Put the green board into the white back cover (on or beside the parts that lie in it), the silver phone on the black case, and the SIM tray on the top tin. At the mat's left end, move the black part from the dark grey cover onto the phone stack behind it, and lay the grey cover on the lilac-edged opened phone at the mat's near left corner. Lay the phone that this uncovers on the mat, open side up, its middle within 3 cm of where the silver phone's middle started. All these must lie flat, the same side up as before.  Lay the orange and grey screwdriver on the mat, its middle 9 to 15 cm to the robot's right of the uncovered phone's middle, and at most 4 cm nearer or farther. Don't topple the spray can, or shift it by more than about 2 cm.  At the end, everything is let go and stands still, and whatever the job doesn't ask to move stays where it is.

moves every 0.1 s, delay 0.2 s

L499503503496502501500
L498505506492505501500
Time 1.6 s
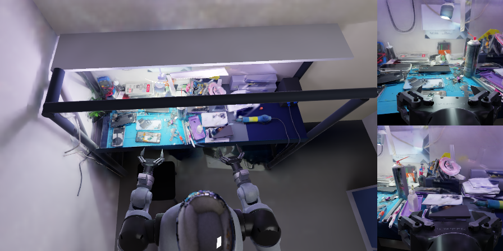C565 R555797355478527594597503522103e591773197 L449796351508526596600499492102e428772189

L495503511489508503460
L493505513486509504460
L492504514486509505460e454502546
L493506514485509505460e420474558
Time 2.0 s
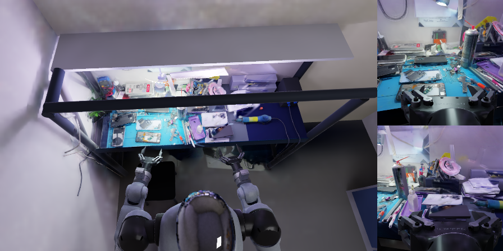C565 R555797355478527594597503522103e591773197 L448800353517543589598499482073e416771198

L491509514485509506470
L491511514485510508482
L491514513486511508494e434426573
L488513515487511508500
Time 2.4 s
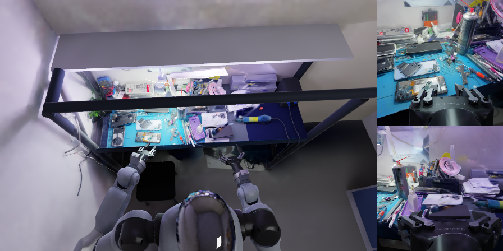C565 R555797355478527594597503522103e591773197 L447803358526563574595498469033e389758221

L487514515487512508500
L487514516488513508500e484445559
L483515518491514508500
L485517518491516507500e500464548
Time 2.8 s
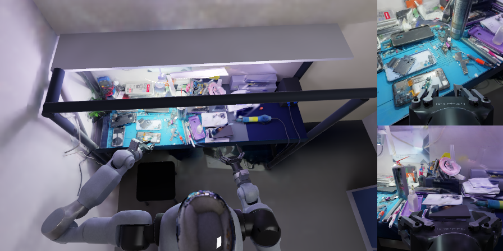C565 R555797355478527594597503522103e591773197 L444807363531577556588499452032e372734246

L482516520493515507500e504478539
L483513519496514505500e506491530
L487510515498510503500
L492507508499505502500
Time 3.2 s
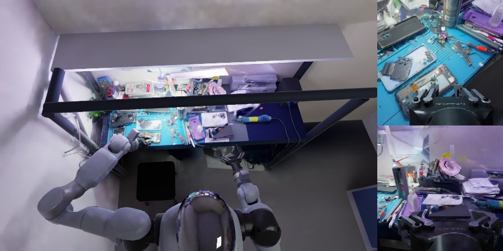C565 R555797355478527594597503522103e591773197 L440813369536584541575500434032e371724261

L497504507499505501500
L498504506500506500500
L496504508500506500500
L496505506500506500500e503493511
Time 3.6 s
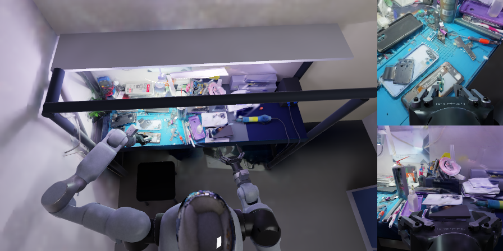C565 R555797355478527594597503522103e591773197 L438815372538585537569501427032e372724266

L497504507500505500500e503492512
L495505506500505500500
L497503504500504500500
L498501502
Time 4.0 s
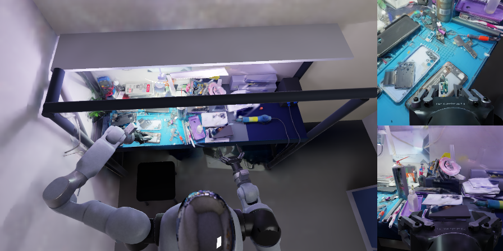C565 R555797355478527594597503522103e591773197 L437817374542584534562501422032e373723270

hold
hold
hold
hold
